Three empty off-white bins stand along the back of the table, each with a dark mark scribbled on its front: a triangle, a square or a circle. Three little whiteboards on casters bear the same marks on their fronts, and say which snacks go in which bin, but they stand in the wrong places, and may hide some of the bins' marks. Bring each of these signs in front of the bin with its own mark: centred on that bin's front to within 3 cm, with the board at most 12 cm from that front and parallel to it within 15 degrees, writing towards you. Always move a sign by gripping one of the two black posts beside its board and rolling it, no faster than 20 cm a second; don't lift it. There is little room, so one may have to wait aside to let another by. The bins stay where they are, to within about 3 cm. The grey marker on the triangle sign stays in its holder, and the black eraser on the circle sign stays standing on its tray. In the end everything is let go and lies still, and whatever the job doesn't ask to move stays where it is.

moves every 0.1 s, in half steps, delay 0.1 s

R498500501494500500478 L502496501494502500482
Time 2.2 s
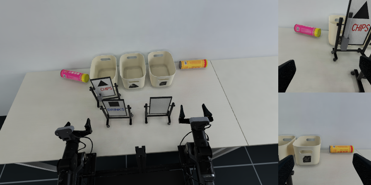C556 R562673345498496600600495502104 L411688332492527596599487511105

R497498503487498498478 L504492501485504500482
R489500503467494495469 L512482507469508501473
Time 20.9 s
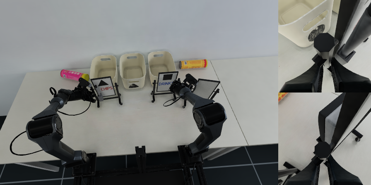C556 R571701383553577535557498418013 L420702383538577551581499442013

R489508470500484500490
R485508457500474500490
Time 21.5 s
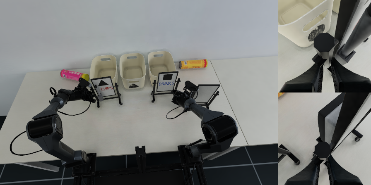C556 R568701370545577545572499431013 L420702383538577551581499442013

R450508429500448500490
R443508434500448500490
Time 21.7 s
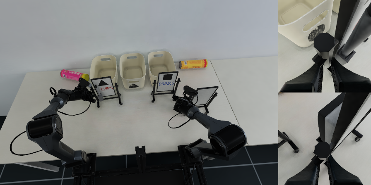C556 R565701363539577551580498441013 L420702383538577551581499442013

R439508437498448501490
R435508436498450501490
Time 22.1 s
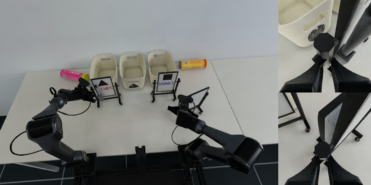C556 R555701353522577560595498468013 L420702383538577551581499442013

R448508438498456501490
R451508442498458501490
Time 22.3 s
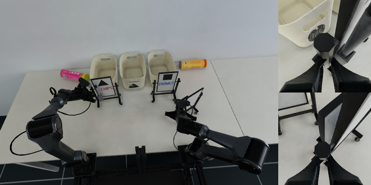C556 R549701348513577563598498482013 L420702383538577551581499442013

R453506447498460501490
R455506453498460501490
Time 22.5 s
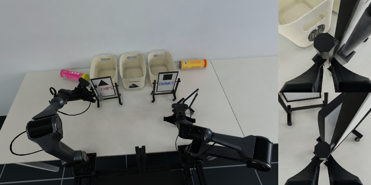C556 R545701343504577564600498495013 L420702383538577551581499442013

R456506459498460501490
R456506463499460502490
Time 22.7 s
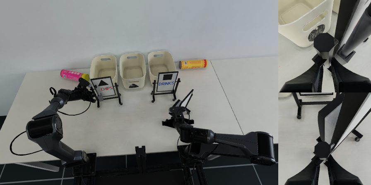C556 R542701340498577564600498505013 L420702383538577551581499442013

R457506467499460502490
R457504469499460502490
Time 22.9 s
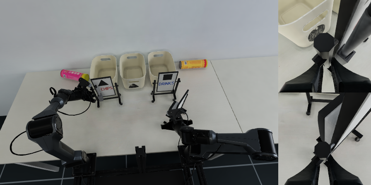C556 R538701336489577563598498519013 L420702383538577551581499442013

R458504473498458501490
R455504476498454501490
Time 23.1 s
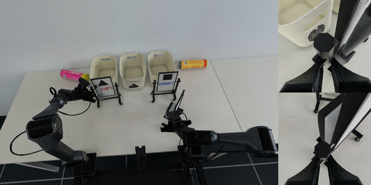C556 R535701334483577562596498529013 L420702383538577551581499442013

R456504478498454501490
R457504482500454500490
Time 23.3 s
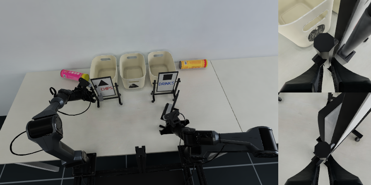C556 R533701333477577559593498538013 L420702383538577551581499442013

R460504485500456500490
R461504487500454500490
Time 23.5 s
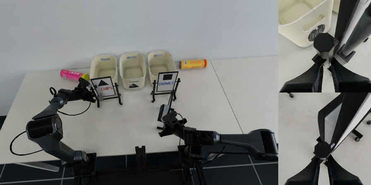C556 R529701331470577556587499549013 L420702383538577551581499442013

R462504491500454500490
R462504493502454499490
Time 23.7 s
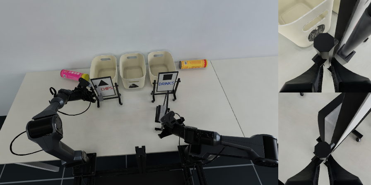C556 R526701330462577551579499561013 L420702383538577551581499442013

R464504492502458499490
R465504494500462500490
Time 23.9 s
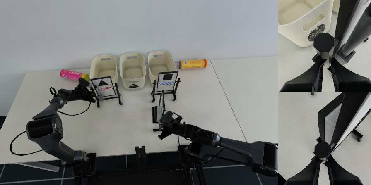C556 R523701329456577546571499571013 L420702383538577551581499442013

R466504498500464500490
R469504501500464500490
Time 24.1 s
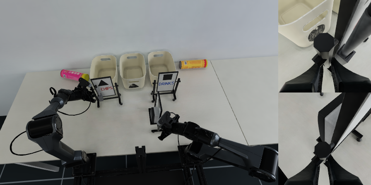C556 R520701329451577541562498578013 L420702383538577551581499442013

R469504501500466500490
R471504502500468500490
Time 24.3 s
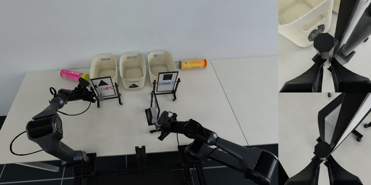C556 R518701329447577536554498584013 L420702383538577551581499442013

R478504502498476499490
R484504503498482499490
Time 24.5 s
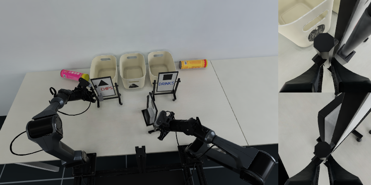C556 R516701329443576531546498589013 L420702383538577551581499442013

R490504501498490499490
R496504501
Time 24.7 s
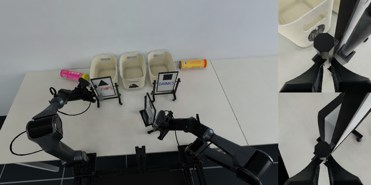C556 R515701329442576529542498591013 L420702383538577551581499442013

R498504501
R501504502
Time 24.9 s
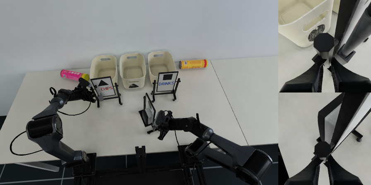C556 R514701329441576528540498591013 L420702383538577551581499442013

R501504502
R501504502
R500504500
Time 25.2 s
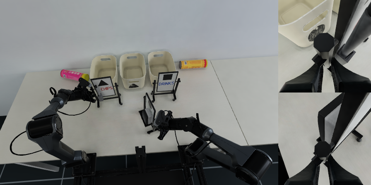C556 R514701329441576528541498591013 L420702383538577551581499442013

R500504500
R498504501 L506504500
R496504501497496497490 L513506502
R488504502499488496490 L530506503499504498490
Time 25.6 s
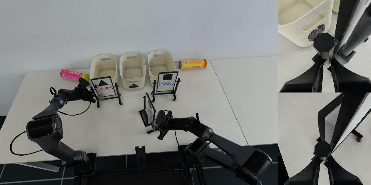C556 R514701329441576528541498591013 L421702383538577551581499442013

R482504503499482498490 L543506506
R475502506499472498490 L561506509499506498490
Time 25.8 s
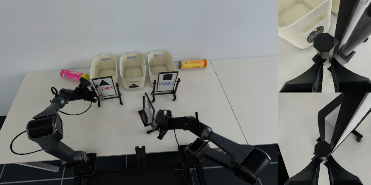C556 R513701329441576526539499592013 L423702383538577551581499441013

R471502507499466498490 L574506511499506498490
R465502508501460498490 L581506513499506498490
